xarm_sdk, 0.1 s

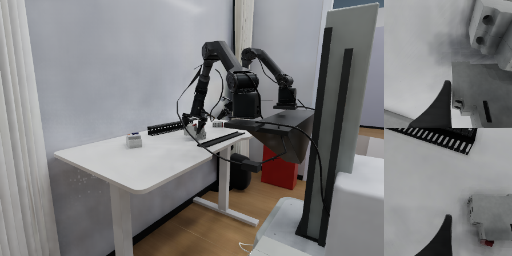R 392 -266 73, 65 27 -71, 33 -94 -6, 79. L 359 113 56, 7 30 -95, -99 -10 -11, 77. Camera -316 1052 314, 57 -79 -21, -81 -58 0
right.set_servo_cartesian([392.3, -266.0, 73.2, -175.4, -44.6, 16.1])
right.set_gripper_position(680)
left.set_servo_cartesian([358.8, 113.2, 56.2, -173.6, 16.9, -82.5])
left.set_gripper_position(664)

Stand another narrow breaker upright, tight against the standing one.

right.set_servo_cartesian([388.1, -280.8, 73.5, -176.9, -49.6, 17.2])
right.set_gripper_position(688)
left.set_servo_cartesian([352.6, 108.3, 55.1, -176.9, 23.2, -87.1])
left.set_gripper_position(315)
